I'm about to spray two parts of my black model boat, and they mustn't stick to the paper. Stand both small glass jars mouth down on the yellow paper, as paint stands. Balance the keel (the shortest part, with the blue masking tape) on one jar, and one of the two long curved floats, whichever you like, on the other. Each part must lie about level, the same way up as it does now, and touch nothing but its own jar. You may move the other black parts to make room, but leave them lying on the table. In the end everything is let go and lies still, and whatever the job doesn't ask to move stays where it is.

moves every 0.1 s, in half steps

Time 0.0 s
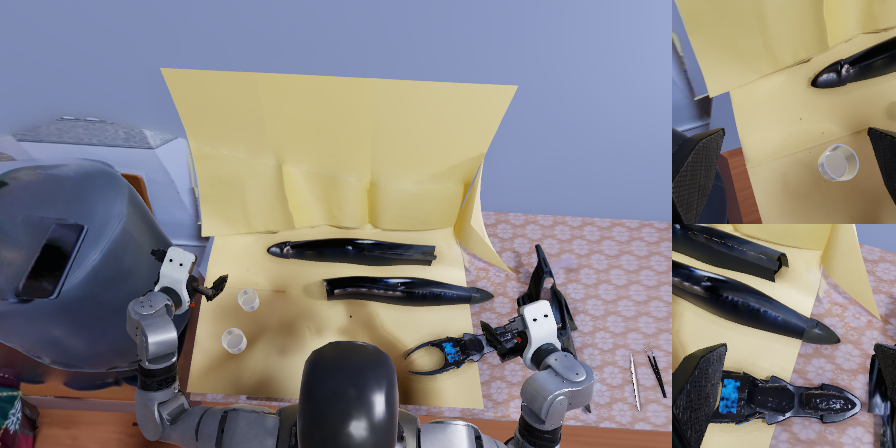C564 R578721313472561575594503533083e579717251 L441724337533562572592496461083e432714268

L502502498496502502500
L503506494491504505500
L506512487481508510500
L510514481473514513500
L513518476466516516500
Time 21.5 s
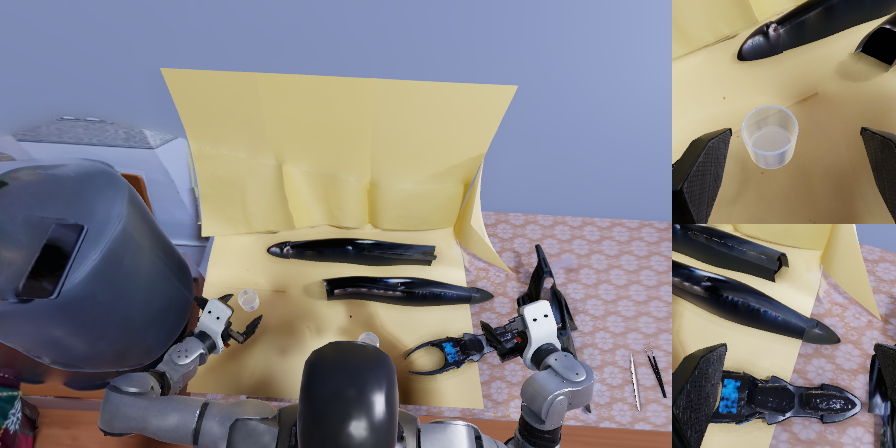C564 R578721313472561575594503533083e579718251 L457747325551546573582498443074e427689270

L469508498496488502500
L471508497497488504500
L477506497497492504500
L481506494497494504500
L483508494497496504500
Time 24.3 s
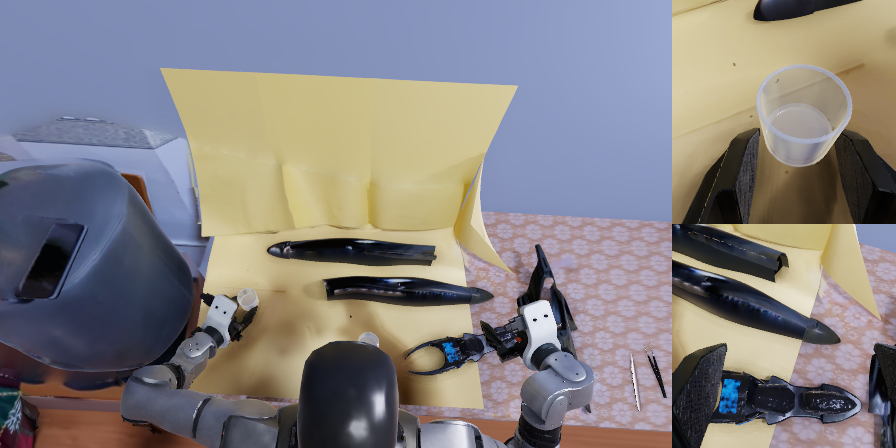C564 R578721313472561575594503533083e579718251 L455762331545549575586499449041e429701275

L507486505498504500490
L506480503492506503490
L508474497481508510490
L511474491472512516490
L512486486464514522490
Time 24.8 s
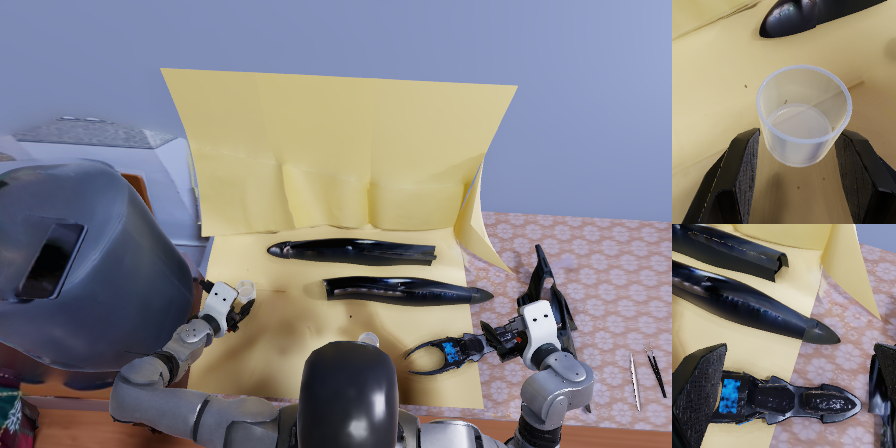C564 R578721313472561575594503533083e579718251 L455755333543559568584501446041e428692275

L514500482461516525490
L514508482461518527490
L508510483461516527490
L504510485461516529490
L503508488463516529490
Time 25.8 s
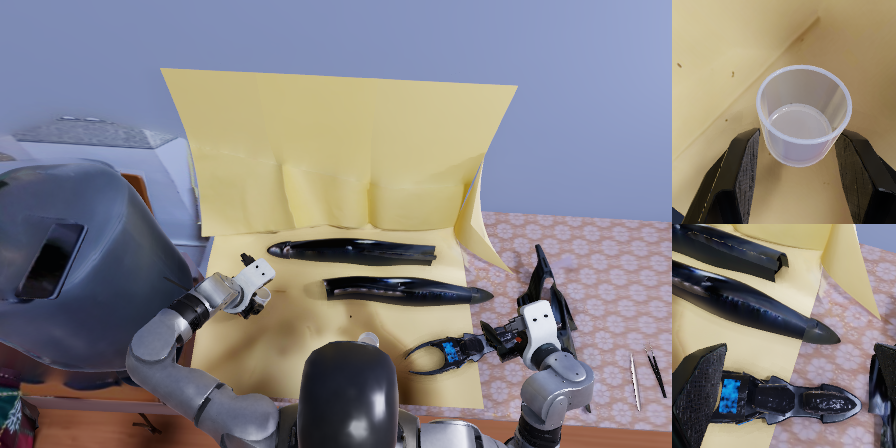C564 R578721313472561575594503533083e579718251 L460756329519597516567499426041e435687289

L491502493470512536490e541510553
L489502493472512538490e546510551
L492496501477512539490
L493492505479512539490
L488494501477512541490
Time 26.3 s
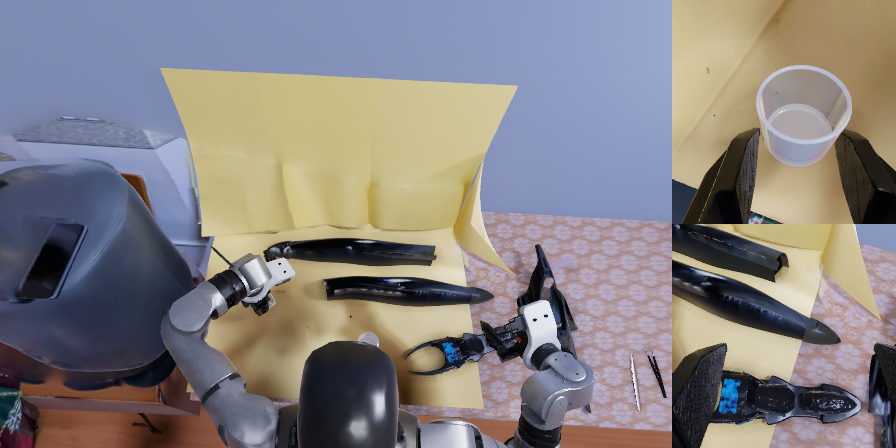C564 R578721313472561575594503533083e579718251 L461757327494600493558498418041e447688300

L484498502477512541490
L486500504479512541490
L485506506484510538490
L483508508490508531490
L483506510493506525490
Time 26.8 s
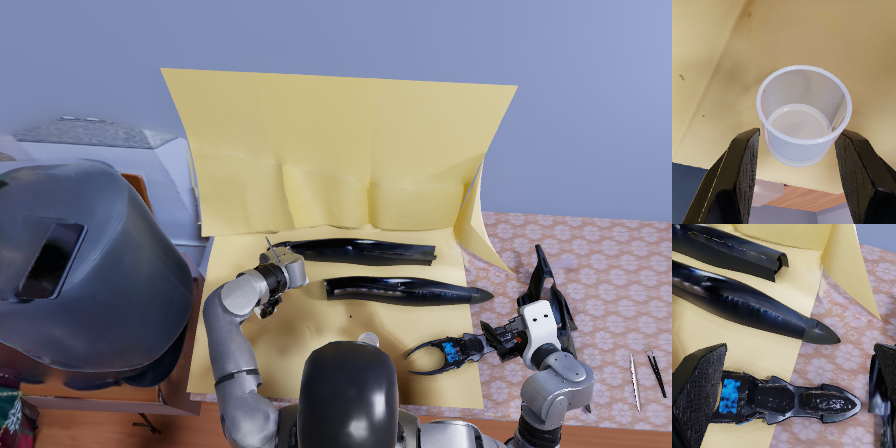C564 R578721313472561575594503533083e579718251 L461759325469593478550497414041e461690307

L487502512498504516490
L489504511499504512490
L491508509499504510490
L493508509501506510490
L493508507501506508524
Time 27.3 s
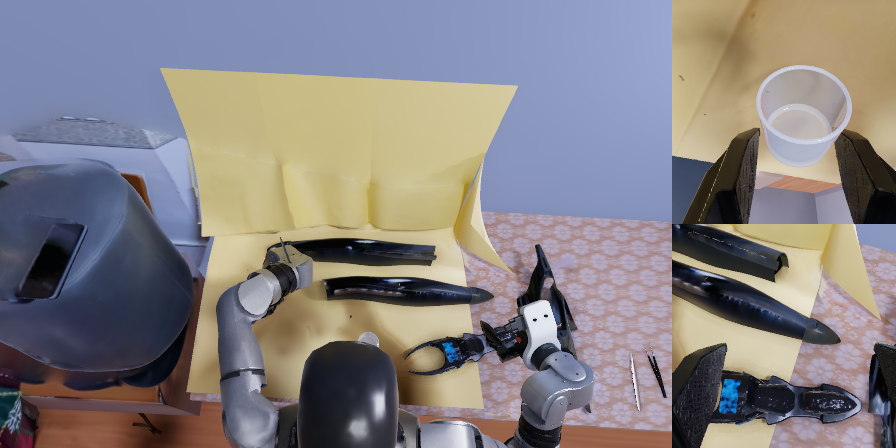C564 R578721313472561575594503533083e579718251 L461760326463590476551497414041e466692308

L493506507503506506525
L491500505503502506516
L493494511
L493494511
L495496509
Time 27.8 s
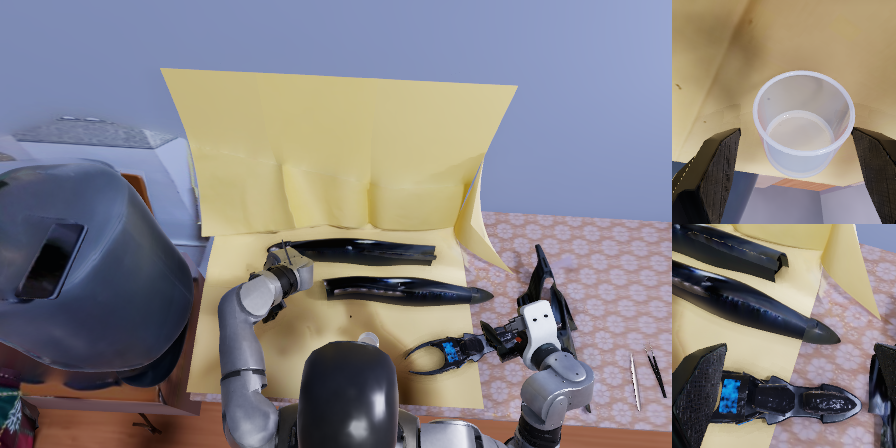C564 R578721313472561575594503533083e579718251 L460761326462589476549498413063e466693308

L497496506
L501496506503502496500
L500498504507500491500
L504500502511500478500
L512502497514500468500
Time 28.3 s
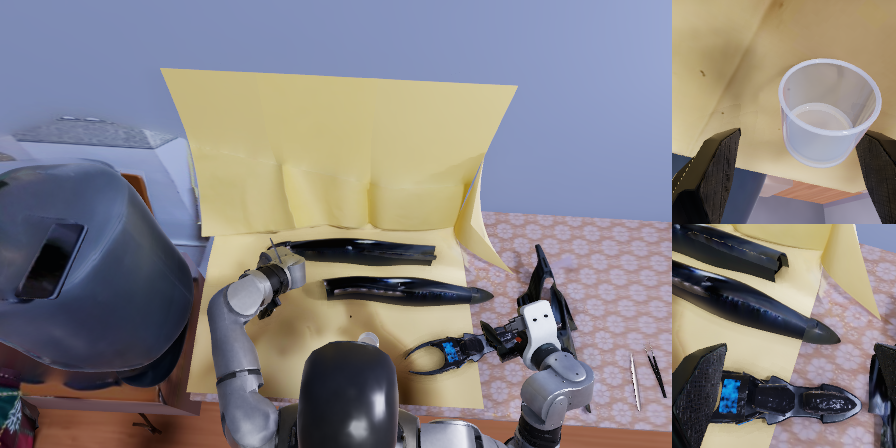C564 R578721313472561575594503533083e579718251 L458760328466593483549502413063e461692307

L517506494517502460500
L526506495519504455500
L530504498520504451500
L532502500522506451500
L531500502524506451500
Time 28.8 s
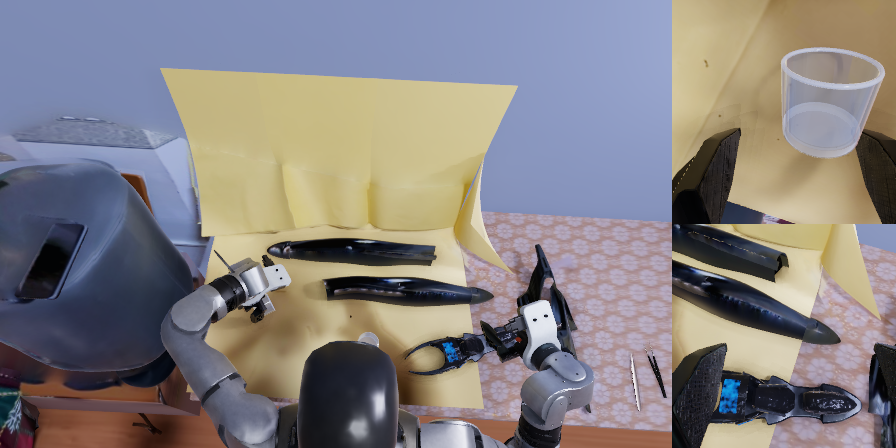C564 R578721313472561575594503533083e579718251 L457761327491600496551501414063e445690299

L532498502524506451500
L533498506524504451500
L533496506524504451500
L529492509526504452500
L527490509526504452500
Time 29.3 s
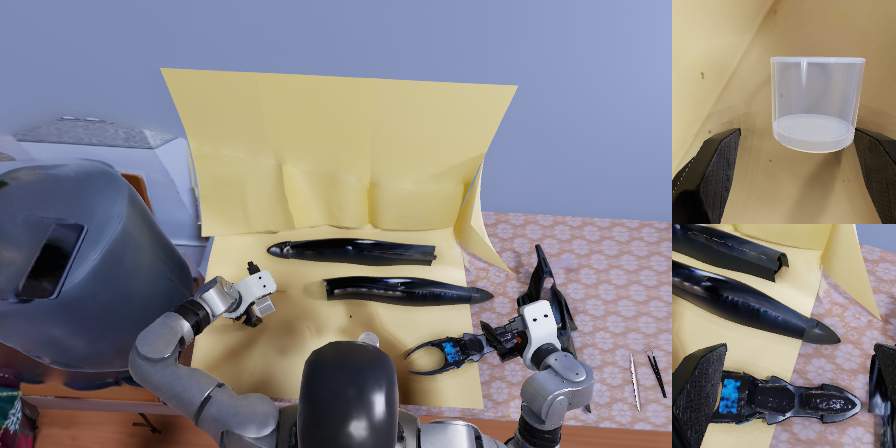C564 R578721313472561575594503533083e579718251 L459762326525596514549499413063e433690287

L527488511528504450500
L526488511528502450500
L520484514528500452500
L520482514528500452500
L514480516528498452500
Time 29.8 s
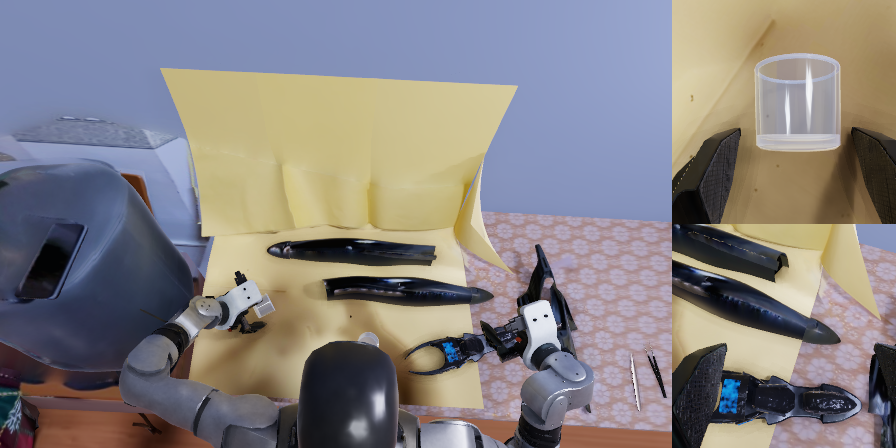C564 R578721313472561575594503533083e579718251 L462763326555579528548498412063e430694281

L512480517528498452500
L508480517529496454500
L502480516529496456500
L498478516526494463500
L494478517521494471500
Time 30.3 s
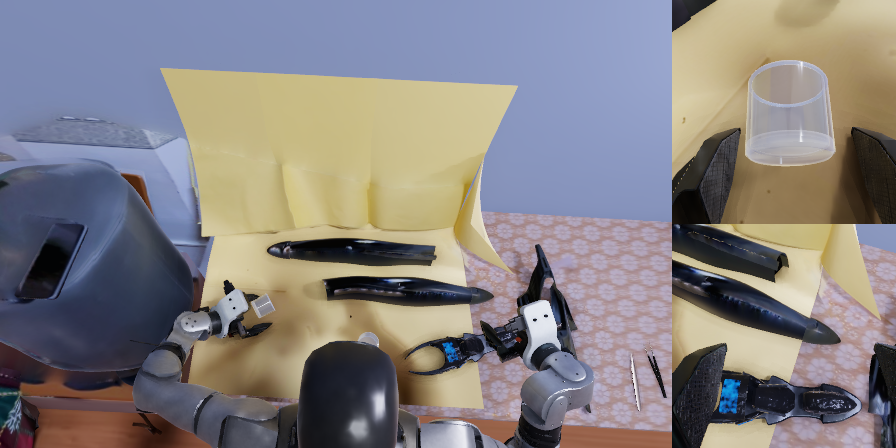C564 R578721313472561575594503533083e579718251 L465762327576553538547497412063e432705279

L490480515514494484500
L491486511509494493500
L493490505503494496500
L494494503502494496500
L494494503502494496500
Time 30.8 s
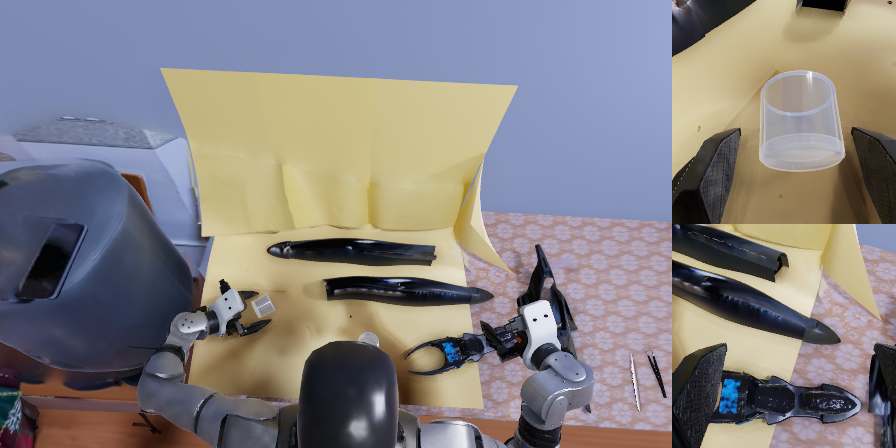C564 R578721313472561575594503533083e579718251 L464761328577549541547499412063e432707279

L494494503502494496500
L496496502
L498496502
hold
hold
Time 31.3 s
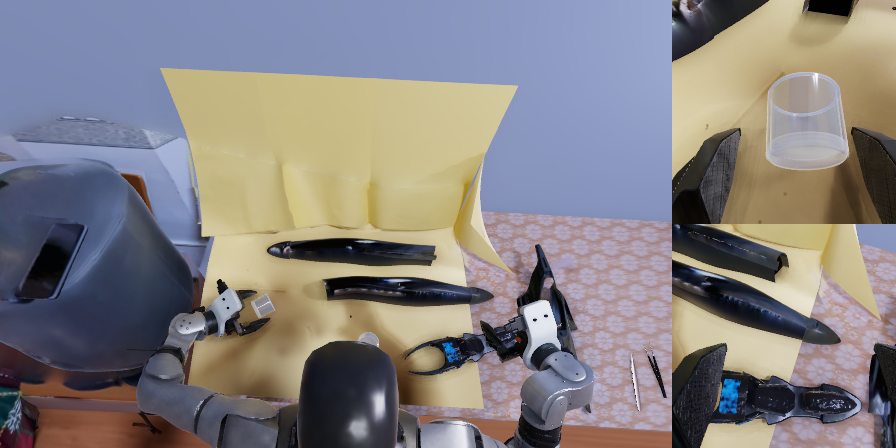C564 R578721313472561575594503533083e579718251 L464760328577547543549499413063e432707278

hold
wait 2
L500500500500500500465
L500502498500500500465
L500500500500500500478
L500500500500500500488
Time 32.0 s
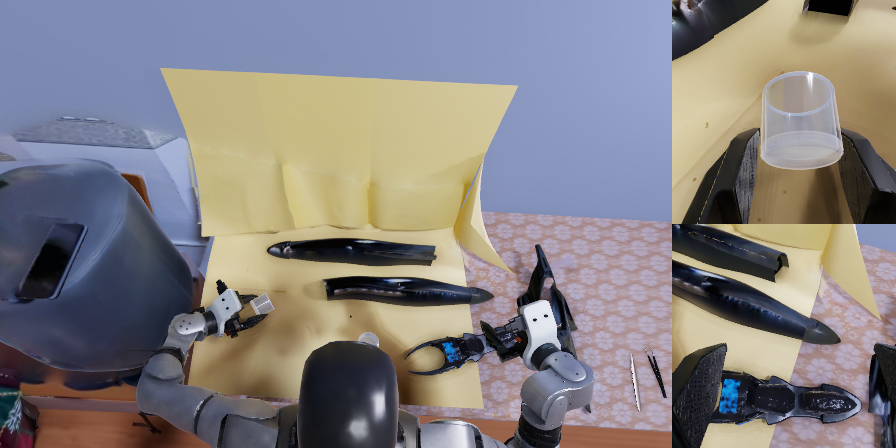C564 R578721313472561575594503533083e579718251 L463760328577547543549499413041e432707278

L500500500500502500488
L500500500500500500488
L502494500498504504490
L502486502495506509490
L504478500490514519490
L507476495485522526490
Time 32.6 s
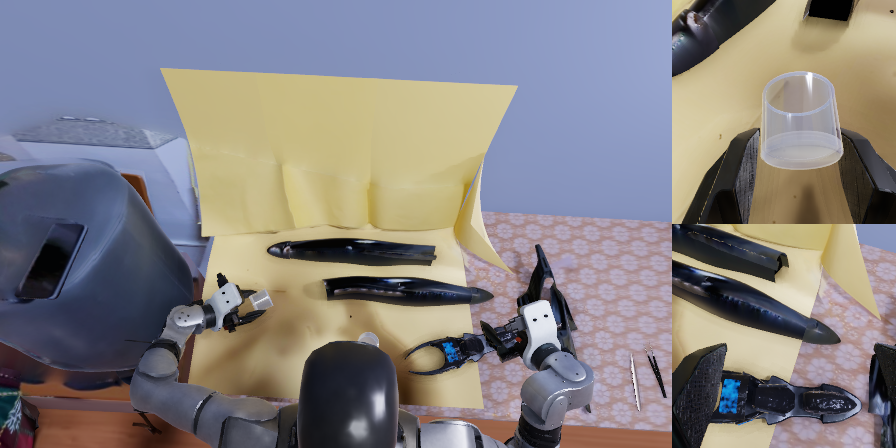C564 R578721313472561575594503533083e579718251 L463756330575553539545501411041e431702279

L509484491484526532490
L507496489482528536490
L505508489483528540490
L501512492485528542490
L499514492485526542490
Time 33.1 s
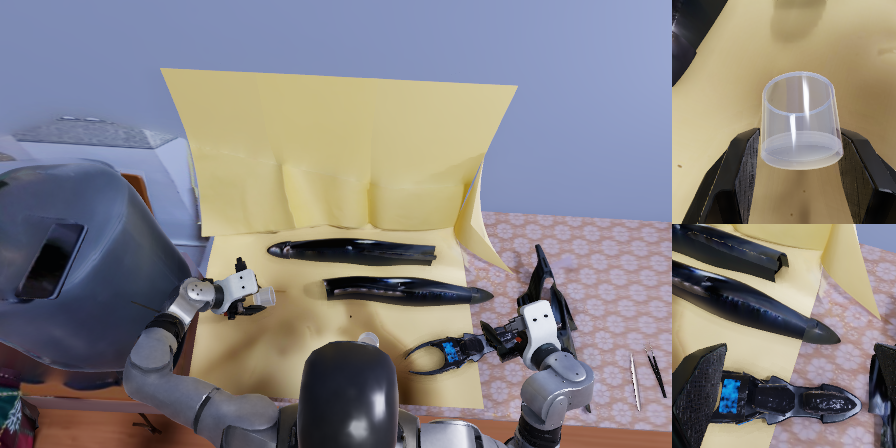C564 R578721313472561575594503533083e579718251 L465754330563575519527502404041e431693283

L497512494487526542490
L500510496489528542490
L498508500491528541490
L498508502495526543490
L497506504499526542490
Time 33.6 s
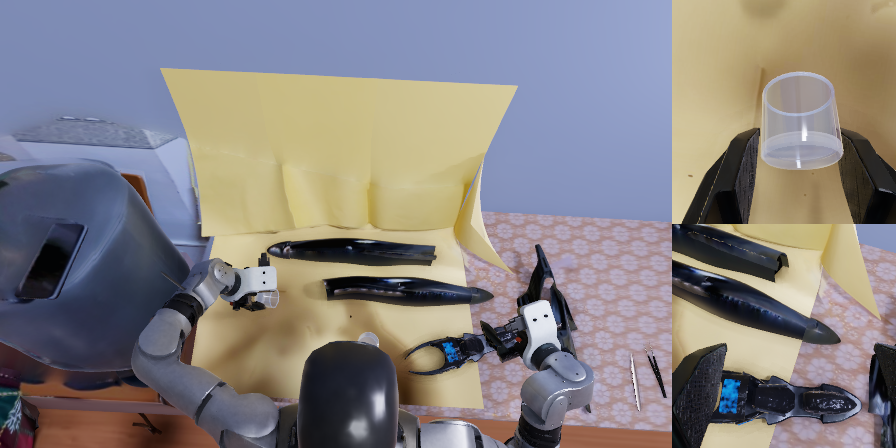C564 R578721313472561575594503533083e579718251 L466755330544590504509501400041e435690289

L497504504501526542490
L497502506501528542490
L497502508501528544490
L497502510503528544490
L495500511507526543490e525502525
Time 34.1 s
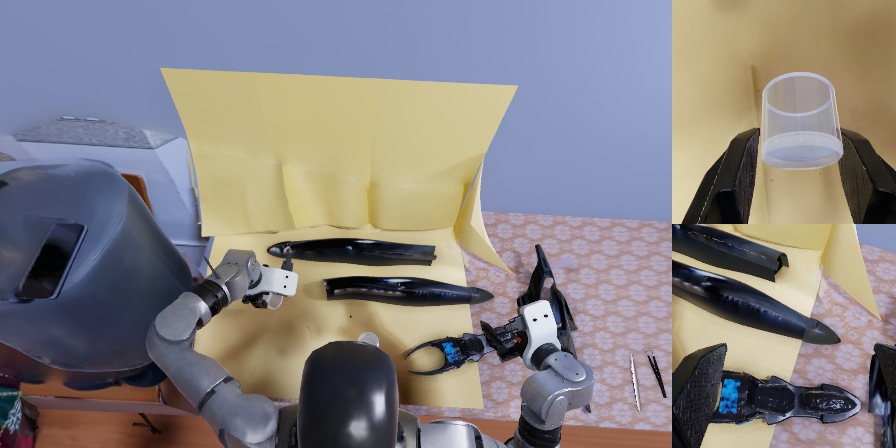C564 R578721313472561575594503533083e579718251 L466756330515599498487499401041e440688295

L495498513511526543490e523502521
L498492518515526540490
L500490520517528540490
L496492519519528540490
L498494518519528540490
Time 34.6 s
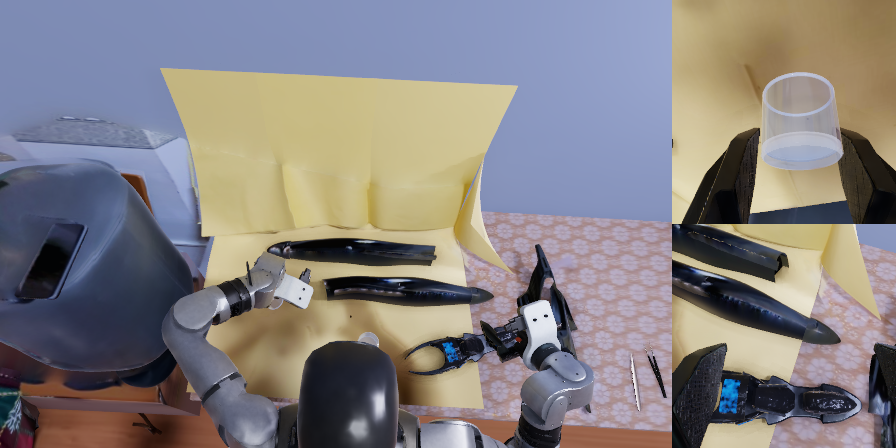C564 R578721313472561575594503533083e579718251 L467756331484599505466499406041e446688300

L498496518519528540490
L498498520519528540490
L498504518520524534490
L498506518519518526490
L498504520517514520490
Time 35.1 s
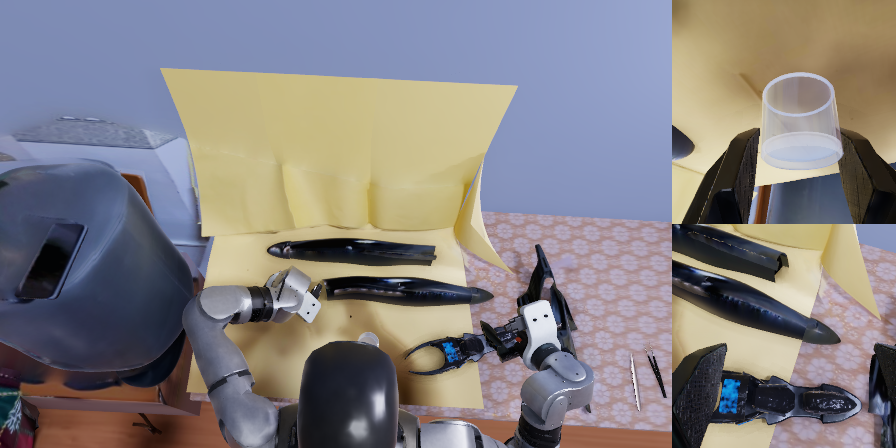C564 R578721313472561575594503533083e579718251 L467759332463591518451498413041e453690304

L500504516512512515490
L500506516511510511490
L502506514511508509490
L504504516511508507490
L502500514509506505490
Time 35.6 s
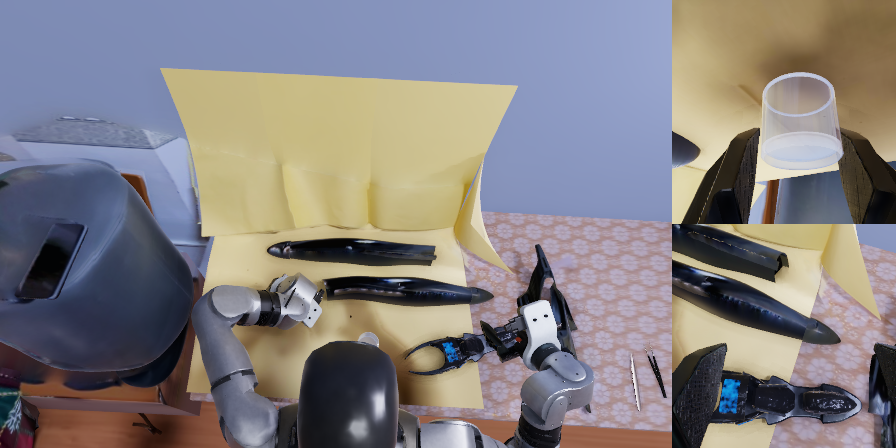C564 R578721313472561575594503533083e579718251 L467761333459588523447498415041e456692306

L501500512506506503490
L503500510504506502490
L503500508504504502490
L503500508
L505498507
L503500506
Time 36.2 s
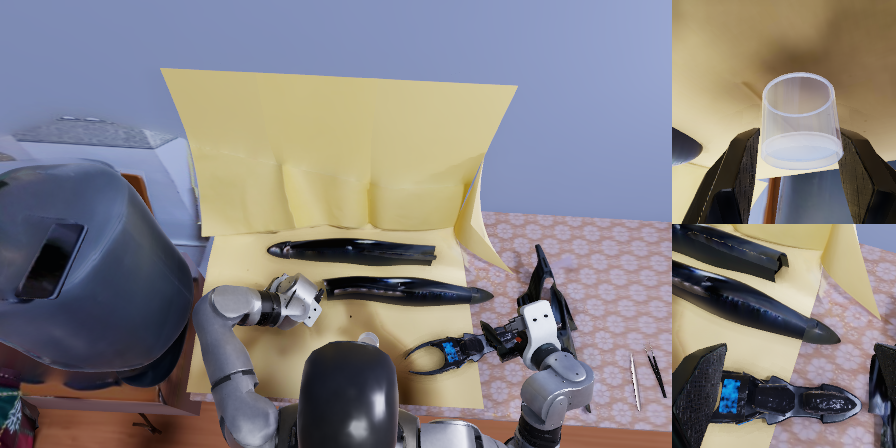C564 R578721313472561575594503533083e579718251 L467761333458587525447499415041e456692306

L503500506
L504500503
hold
hold
hold
hold
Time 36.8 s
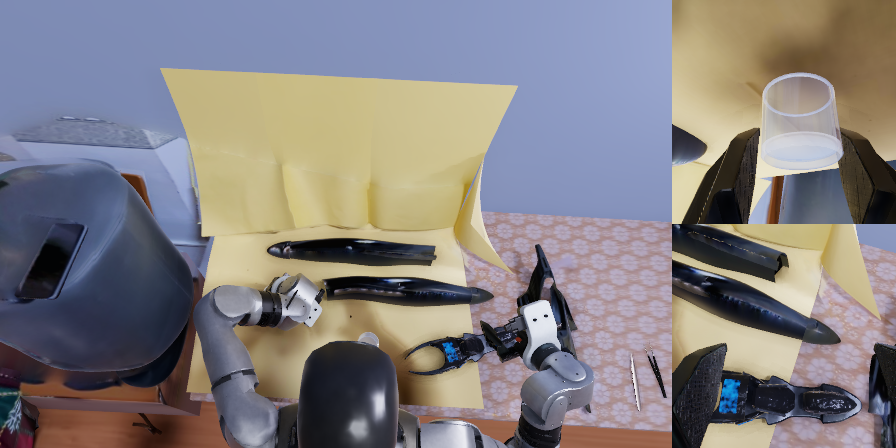C564 R578721313472561575594503533083e579718251 L467761334458587526446499416041e457692306

L500498500500502500524
L500498500500502500524
L498498500500500500517
L498498502
L498498502
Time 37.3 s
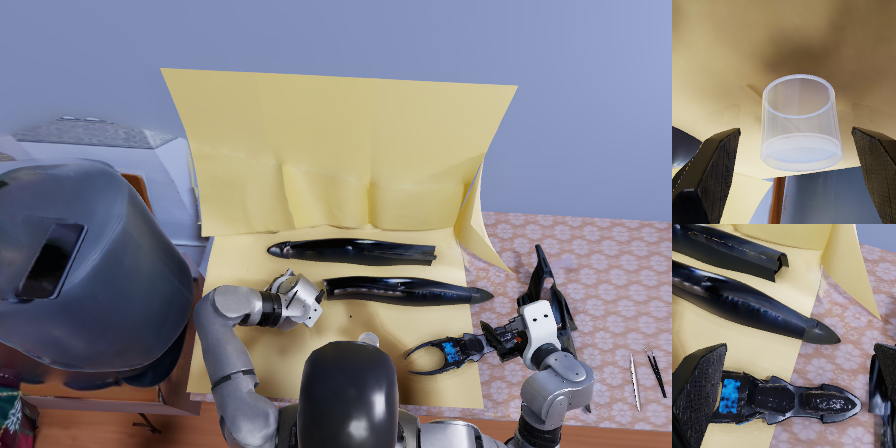C564 R578721313472561575594503533083e579718251 L467761334458587526445499416064e456692306

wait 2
L500492502498500496500
L500486502495500491500
L504470500487500479500
L510460497480498470500
L517454494475500463505
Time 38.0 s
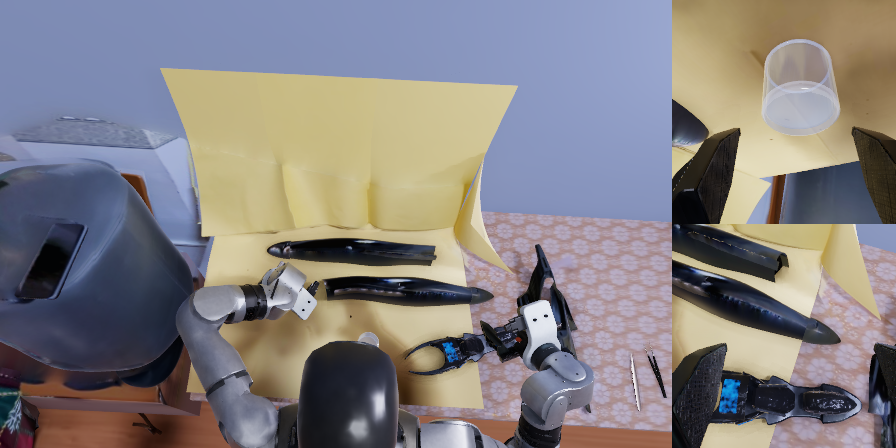C564 R578721313472561575594503533083e579718251 L466755335469593520446500416065e451687303

L525454493473500461505
L542460495475494459500
L560470497477490458500
L579480501481484460500
L589486503483480462500
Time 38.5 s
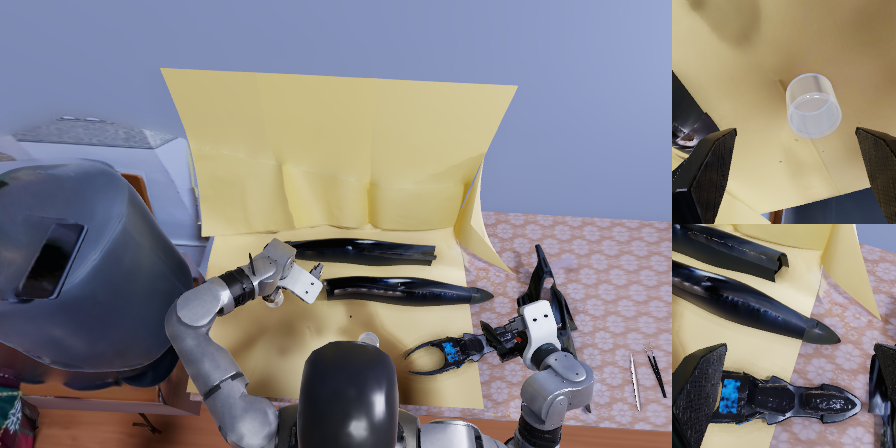C564 R578721313472561575594503533083e579718251 L473749334491600505451500413068e448684301

L568492500486484471500
L565492502489482473500
L575492503489482473500
L581494502489482473500
L579490504491480473508
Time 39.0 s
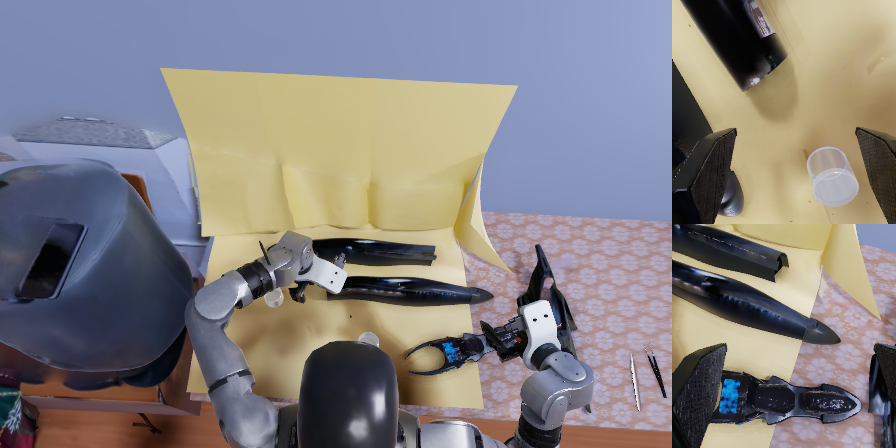C564 R578721313472561575594503533083e579718251 L491748334512599494462499408070e455688305

L583490506492480471508
L589490505492482469505e534528512
L561490505493486479500e523522507
L561488507495486478500
L570486510495484478500
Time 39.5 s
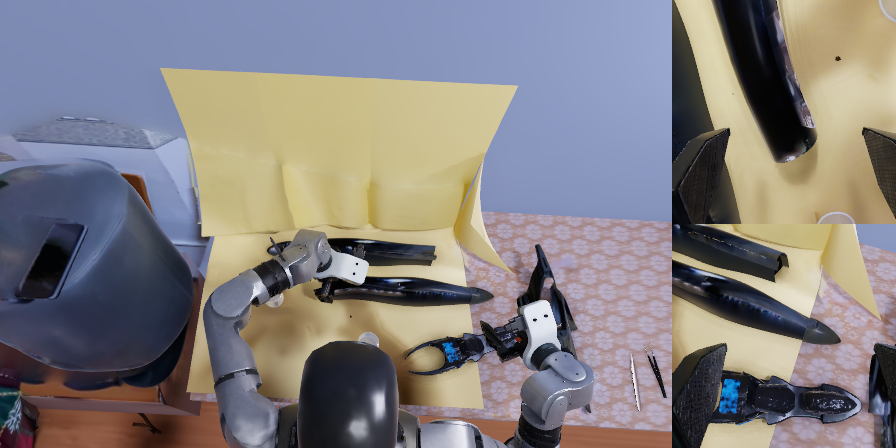C564 R578721313472561575594503533083e579718251 L504748335527596492472500404076e460692307

L587490506493484473500
L588488507492480469506
L582488508492480469506
L571486505492482471500
L549488504496488480500
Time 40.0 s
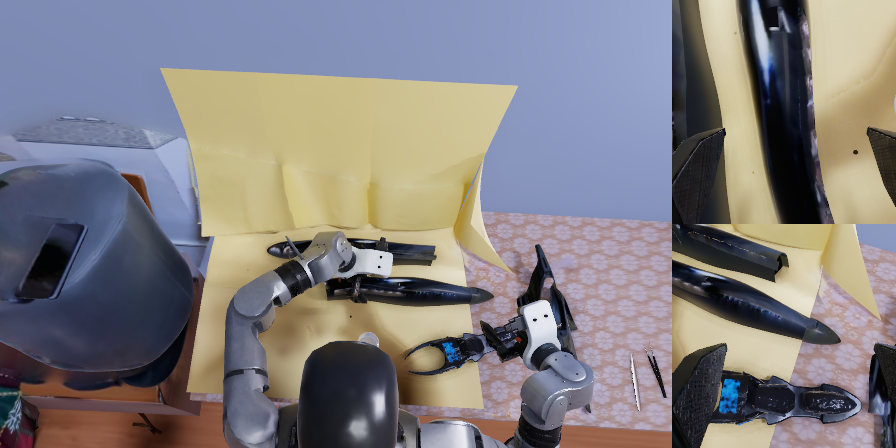C564 R578721313472561575594503533083e579718251 L522747336546588493484500401082e469697308

L539488503496488482500
L538490501496490482500
L540490499496490480500
L536490498496492482500
L530490498496494484500
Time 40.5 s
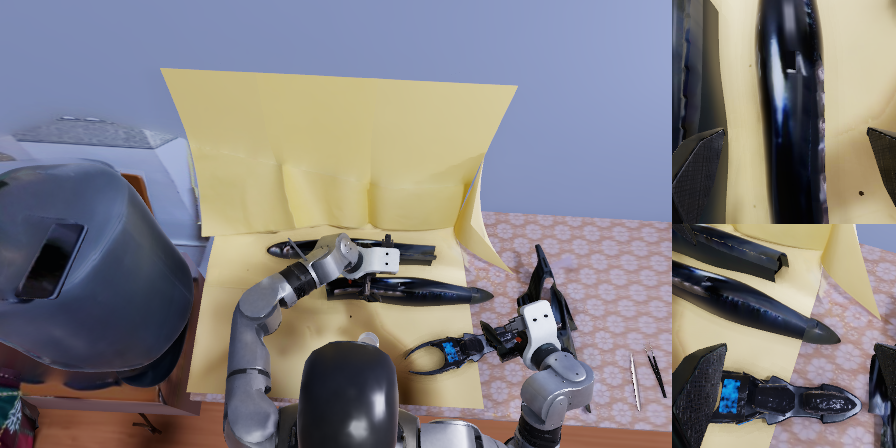C564 R578721313472561575594503533083e579718251 L528747337554584495491500400082e471699308

L526490497496496486500
L526490499499496488500
L528490497499496488500
L528490497496496486500
L522490497497496488500
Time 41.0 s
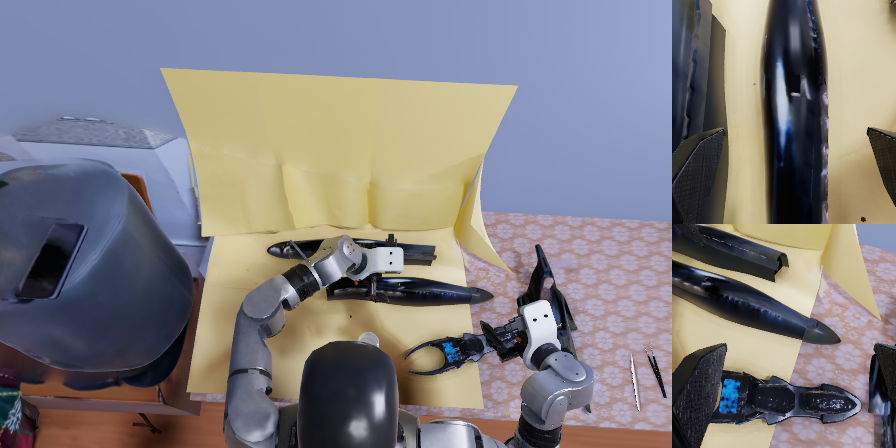C564 R578721313472561575594503533083e579718251 L532747337559581497494500400082e472700307

L516490496497498492500
L512490497499500494500
L511492495
L511492493497502494500
L511492493497502494500
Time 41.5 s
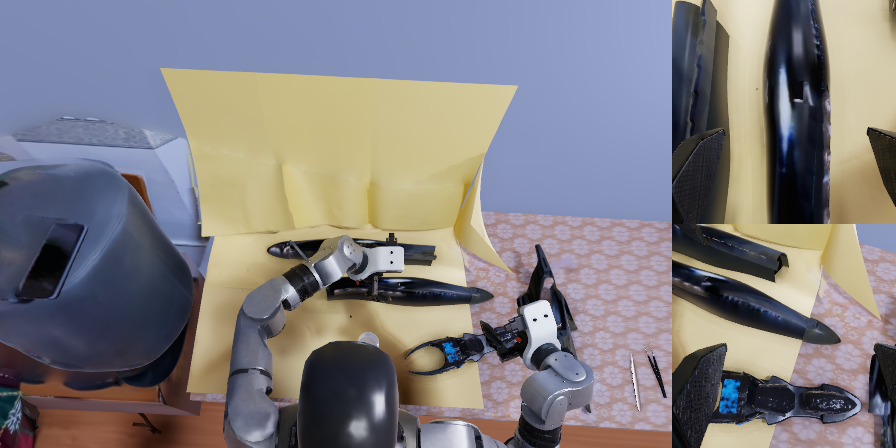C564 R578721313472561575594503533083e579718251 L533747337561579497496500400082e473701307

L509492495
L505494495
L504496498
hold
hold
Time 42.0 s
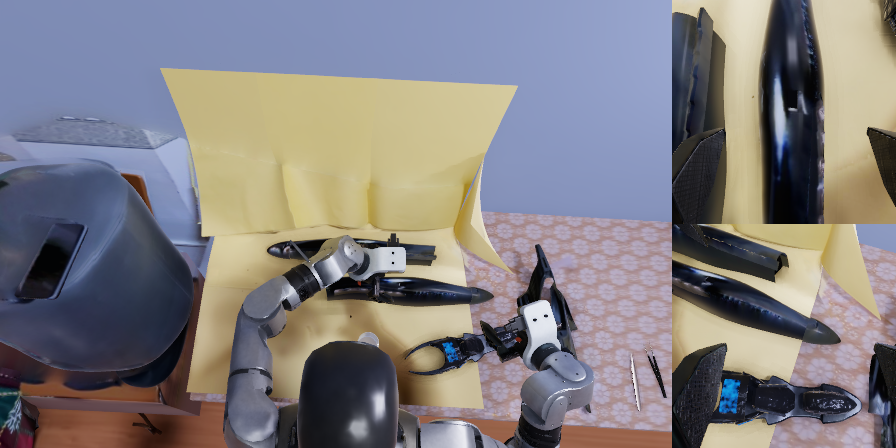C564 R578721313472561575594503533083e579718251 L534746337562578496495499400082e473701307

hold
L502516502501498506500
L508532501502498514500
L510558503503500522494
L505574509503498526494
L496558515504498520500
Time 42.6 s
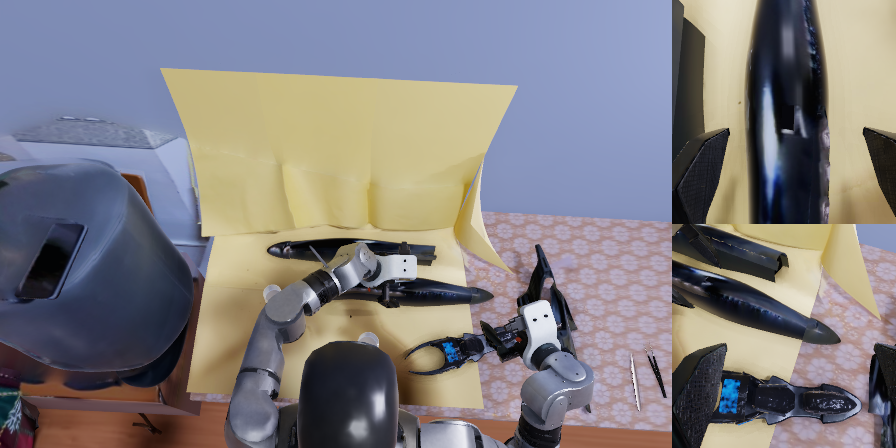C564 R578721313472561575594503533083e579718251 L538755335555583495495498400077e482703306

L490542513506498513500
L487532512505500509500
L491524505503502508460
L488516503503502508460
L486510504503500506460
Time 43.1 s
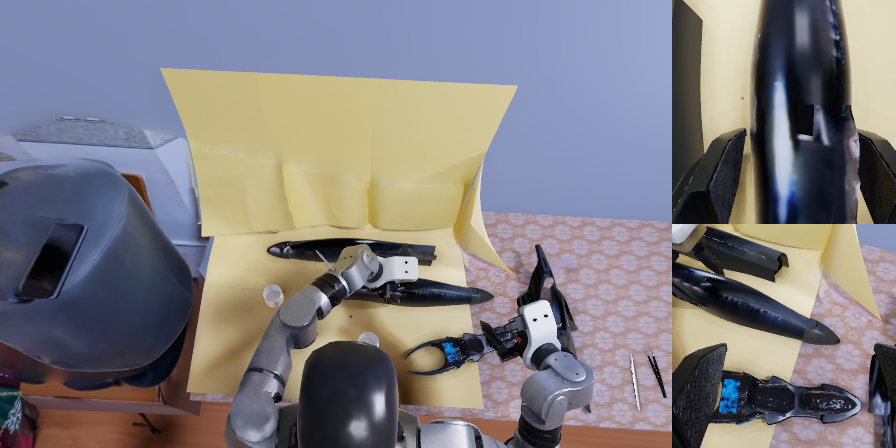C564 R578721313472561575594503533083e579718251 L538759337553585497496499400057e487704304

L488510501503500506464
L490510501501502506464
L492510499501502506464
L490486503503500506490
L492464499
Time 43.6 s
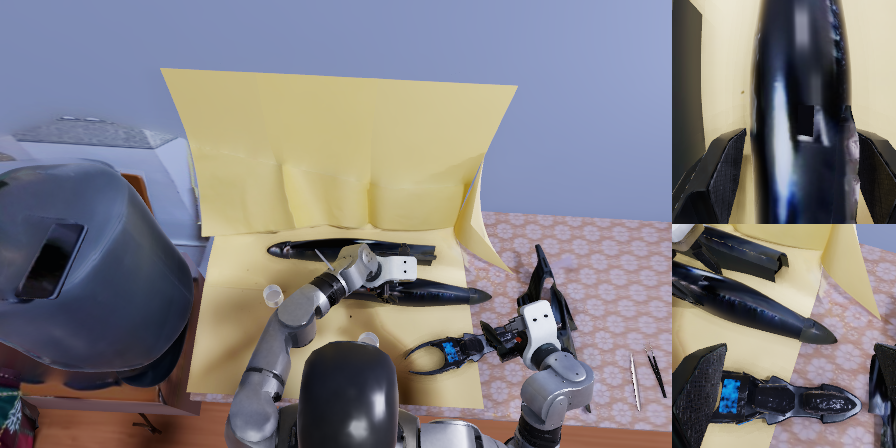C564 R578721313472561575594503533083e579718251 L536758337551586497496499400057e485703304

L496444498
L507432495
L511452493
L509476493
L507490495
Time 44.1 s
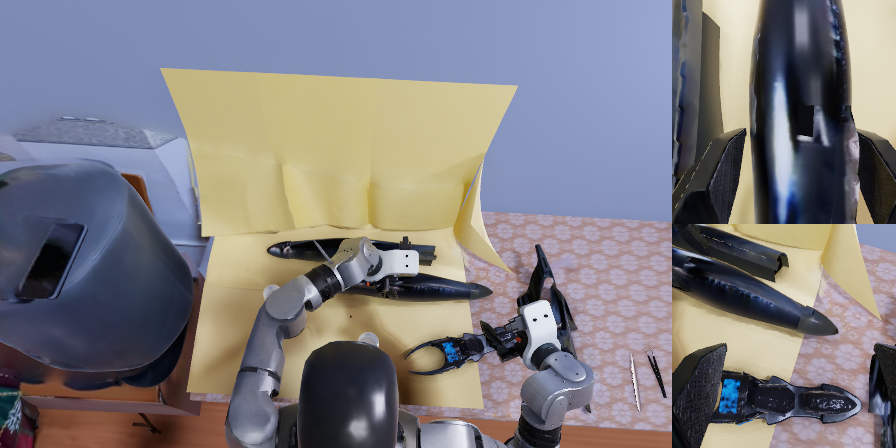C564 R578721313472561575594503533083e579718251 L536750337550587498496500400057e482699307

L506490499
L506490499
L506490501
L504492502
L502496502
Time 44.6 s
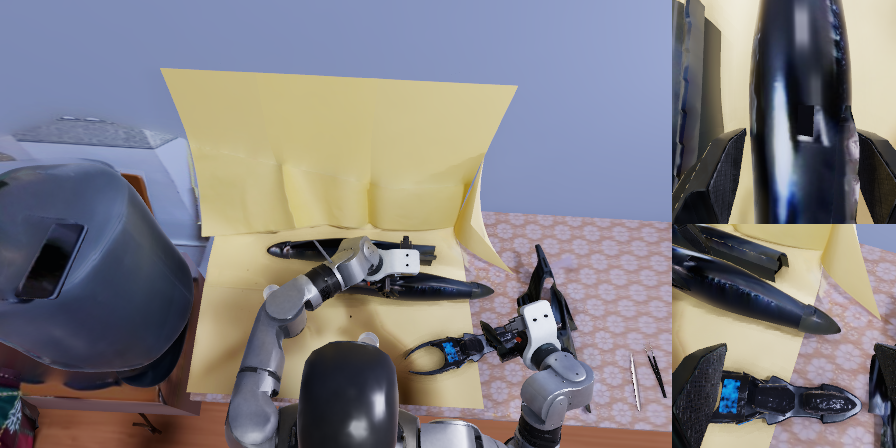C564 R578721313472561575594503533083e579718251 L536749337550586498496500400057e481699307

hold
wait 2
L486494500
L472490499
L449488494
L434492488498498500490
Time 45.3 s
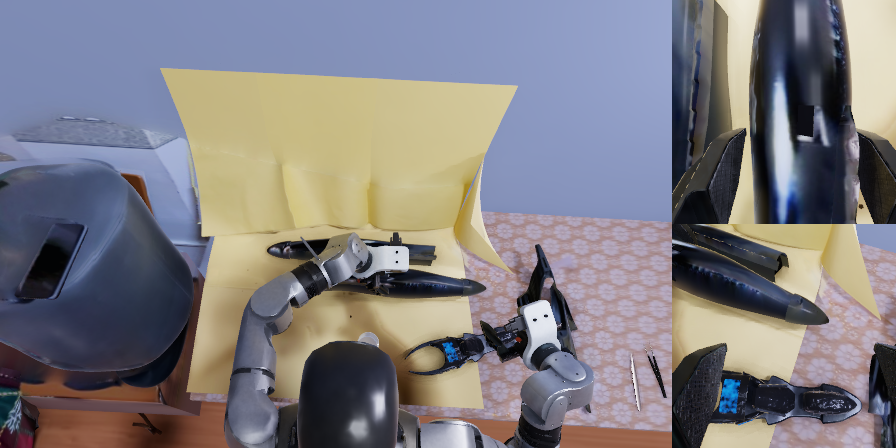C564 R578721313472561575594503533083e579718251 L531747338551586498496501400057e476698308

L432494486
L437496481
L436498484498502498490
L428498487498500498490
L454498489
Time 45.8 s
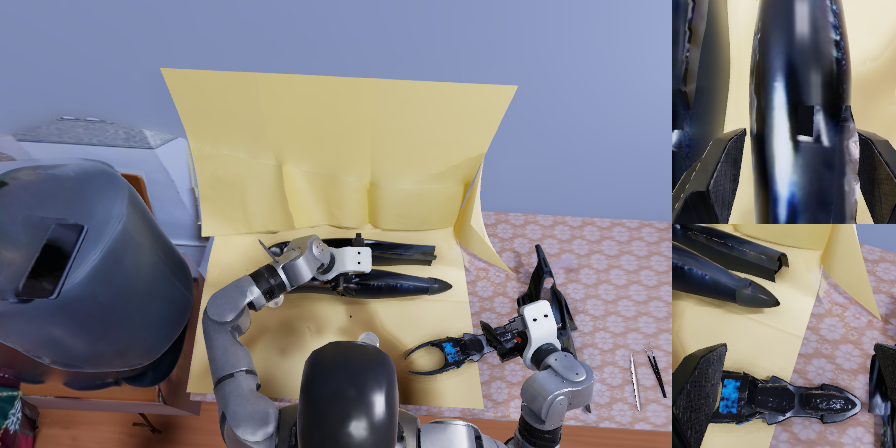C564 R578721313472561575594503533083e579718251 L512746337550587500499501400057e457697305

L454498487
L442500491498500498490
L423502493
L451502492
L449502494500500498490
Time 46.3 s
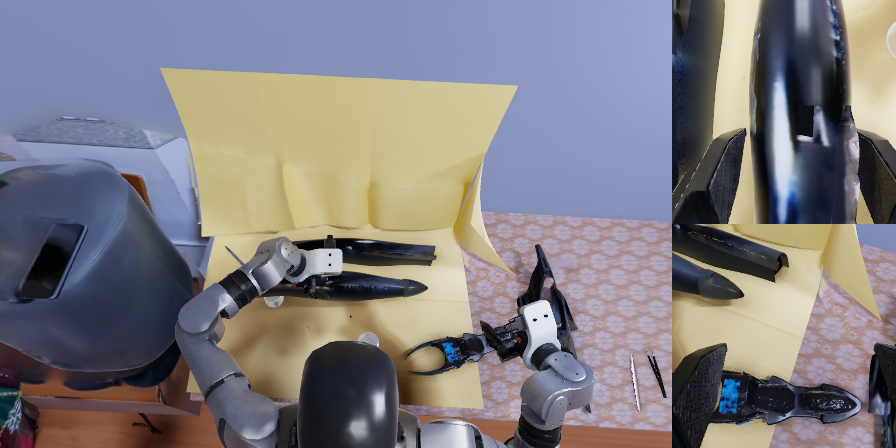C564 R578721313472561575594503533083e579718251 L499746335551586499500499400057e447696301

L439504493
L419504496e455506463
L445502497502500500490e471508473
L448500500
L444500501
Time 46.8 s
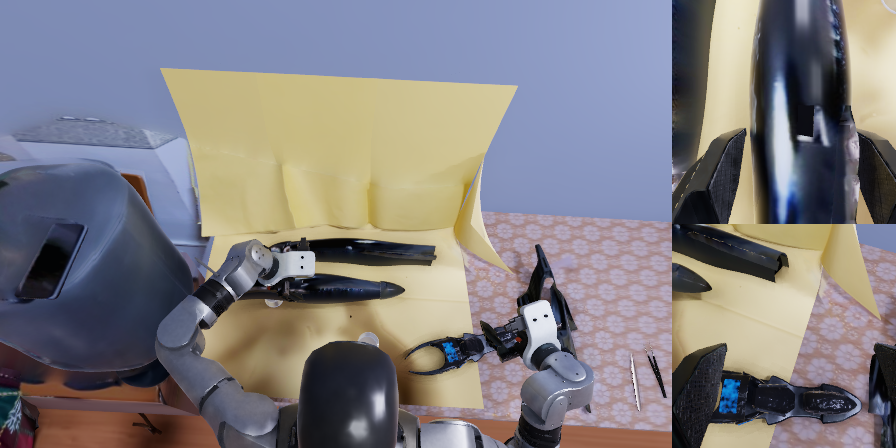C564 R578721313472561575594503533083e579718251 L486746334551586499500499400057e440696295

L437506500502498502490
L448506500
L462506499
L468508500
L470510500
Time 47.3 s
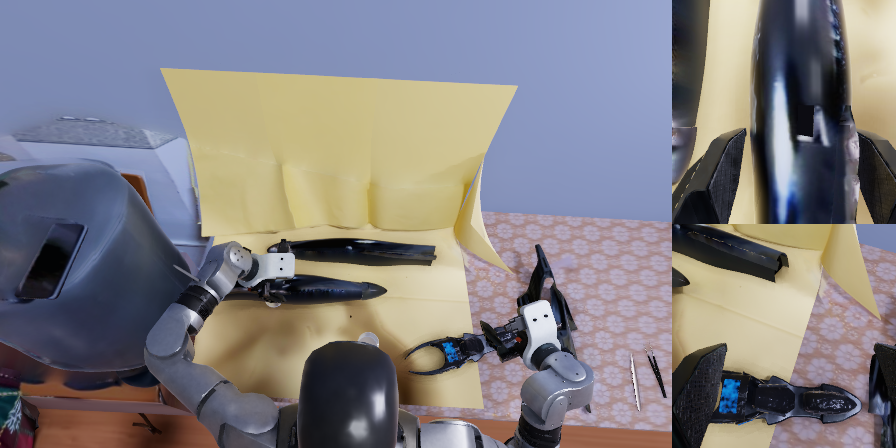C564 R578721313472561575594503533083e579718251 L477747334552586500500500400057e437695292

L472510499
L472510499500496502490
L474510499
L476510499
L482508498
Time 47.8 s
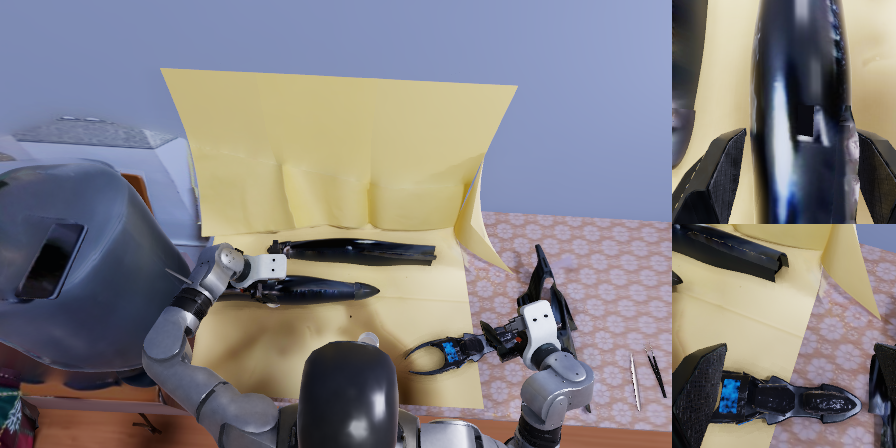C564 R578721313472561575594503533083e579718251 L473748334552586500501500400057e436696291

L486510498
L488514497
L488512499
L490510499
L492508499
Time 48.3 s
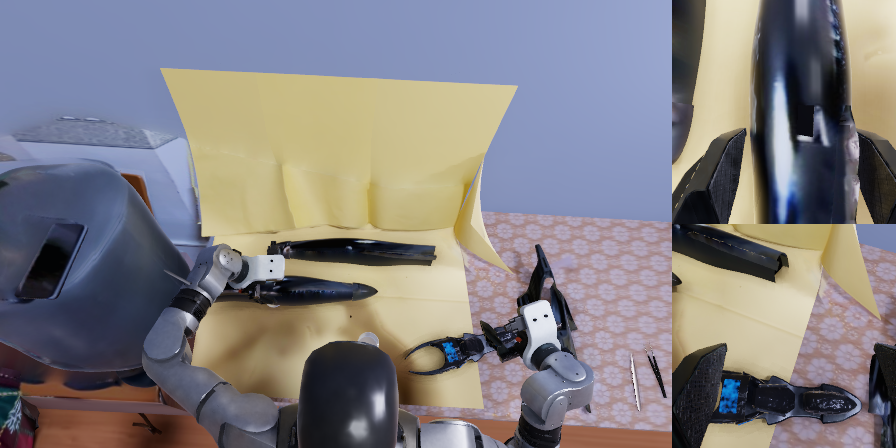C564 R578721313472561575594503533083e579718251 L473749334552586501501500400057e436696290

L492508497
L492508497
L492506497
L492506499
L494506499
